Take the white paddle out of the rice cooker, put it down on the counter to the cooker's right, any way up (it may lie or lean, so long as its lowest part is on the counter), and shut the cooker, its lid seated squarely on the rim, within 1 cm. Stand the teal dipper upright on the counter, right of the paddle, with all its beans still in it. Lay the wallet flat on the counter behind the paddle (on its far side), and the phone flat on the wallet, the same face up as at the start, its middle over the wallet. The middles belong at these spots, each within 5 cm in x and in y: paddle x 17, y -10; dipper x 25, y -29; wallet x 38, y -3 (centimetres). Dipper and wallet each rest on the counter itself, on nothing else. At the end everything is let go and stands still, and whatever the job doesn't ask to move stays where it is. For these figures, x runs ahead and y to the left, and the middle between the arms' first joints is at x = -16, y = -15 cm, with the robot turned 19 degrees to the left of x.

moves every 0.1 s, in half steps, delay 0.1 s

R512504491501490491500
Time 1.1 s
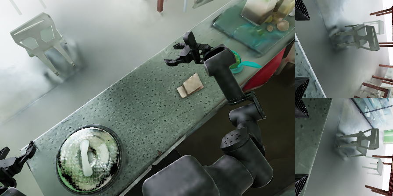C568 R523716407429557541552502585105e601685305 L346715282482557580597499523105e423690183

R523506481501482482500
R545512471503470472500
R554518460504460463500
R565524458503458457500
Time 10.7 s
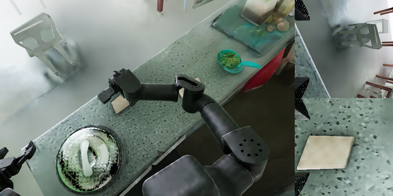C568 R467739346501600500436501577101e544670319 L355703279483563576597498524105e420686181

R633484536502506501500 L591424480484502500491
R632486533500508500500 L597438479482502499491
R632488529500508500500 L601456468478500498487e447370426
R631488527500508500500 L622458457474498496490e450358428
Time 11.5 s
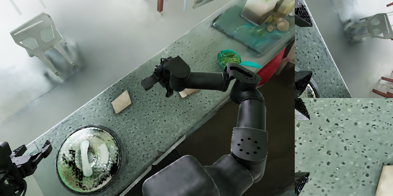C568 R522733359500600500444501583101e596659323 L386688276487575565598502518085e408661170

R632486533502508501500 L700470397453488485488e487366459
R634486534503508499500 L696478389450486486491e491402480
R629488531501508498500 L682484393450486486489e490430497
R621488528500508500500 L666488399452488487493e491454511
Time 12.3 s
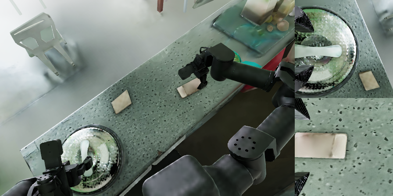C568 R561729368500600500450500587101e621644311 L430682258492593536597500523066e404643169

hold
hold
hold
R500520500500502500500 L498516503
R498538499 L498534508
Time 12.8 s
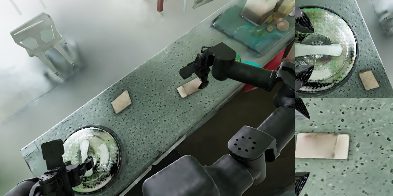C568 R562730369500600500451500587101e621644311 L430682259491593537597500523066e404643169

R499566495498504499500 L500556512498502499492
R499580495 L503566514498502499492
R500578493 L504560512497502498491e500504504
R501566494 L504548509497502498495e498498503
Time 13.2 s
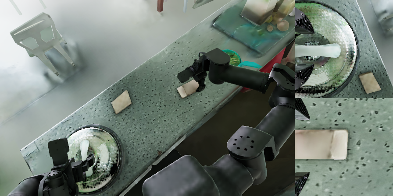C568 R561742369499600500452499588101e619648312 L429692261491592537597500522060e404645170

R501548498 L495532509
R501536498 L498528508
R501520498501502498460 L501516505500500500460
R499508497501502498460 L503508499498500499460
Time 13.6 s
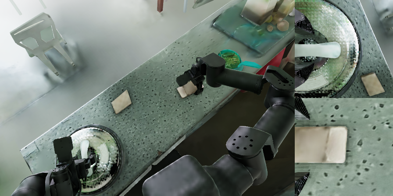C568 R562751368500600500453500588099e617651313 L429699263491593536598501522052e404645170

R498502499500500500460 L503502499500500500460
R498500499500498500460 L503502499500500500471
R498500499500500500460 L498502499500500500477
R498500499500500500460 L498502499500500500477
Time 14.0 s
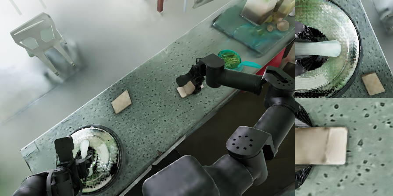C568 R562751368500600500453500588075e617652313 L430699263492593537598500522024e404645171

R498500499500500500460 L498502499500500500477
R498476499 L498478499
R498450499 L498452499
R497438505 L497440505
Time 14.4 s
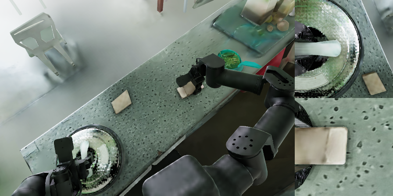C568 R562749367501600500453501588075e617651313 L430697262492593535598500522024e404645171

R496440507 L496442507
R497466505 L497466505
R497486505 L498484508e498486503
R499496502 L500496504e499488502
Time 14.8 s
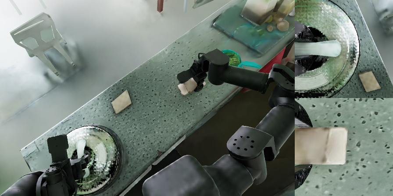C568 R562741368500600500453500588075e619647312 L430689263492593536598500522024e403643172

L496496502
hold
hold
hold
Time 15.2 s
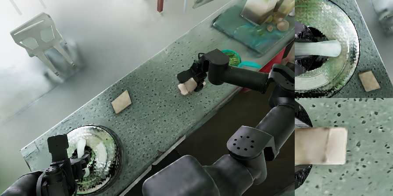C568 R562740368500600500453500588075e619648312 L429688263492593536598500522024e403642172

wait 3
R475498494500498500490 L483498497
R452496490 L468496495
R410494478499492502490 L441494493
R389492475499492502490 L428494492
R371492469499490502490 L409492487
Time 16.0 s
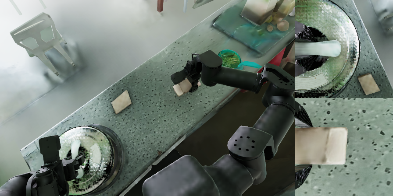C568 R551739366501600500452501587075e613651315 L422688262492593536598500521024e404641170

R370494468499490502490 L405492487
R366494466501490503490 L401490487
R370496468502490501490 L402490488e499488506
R370498468500490500490 L402490488e497490512
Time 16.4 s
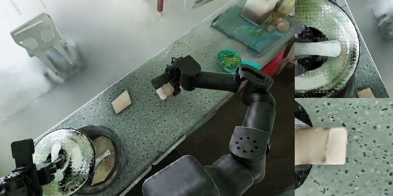C568 R526738360501600500446500584075e598660322 L403687259492593536598500521024e404639169

R370500471500492500490 L402488488
R370500471500492500490 L406490490
R371500469500490500490 L395484484e507436488
R371500469500490500490 L395482481e506456494
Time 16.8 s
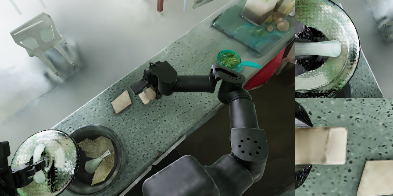C568 R500738353501600500442501581075e576665326 L386686257493593536598499521024e404634169

R373502470500492500490 L404482482e502472501
R372502472502492501490 L430486488
R373504470502492501490 L463494496
R386512476500492500490 L488500500
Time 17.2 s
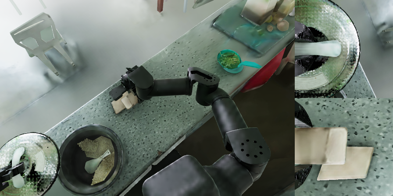C568 R475738347500600500437500578075e553666324 L370684254492593537598500522024e405629169

R400520477500494500490e398488464 L495500501
R440532487e435494472
R473538495
R496538502
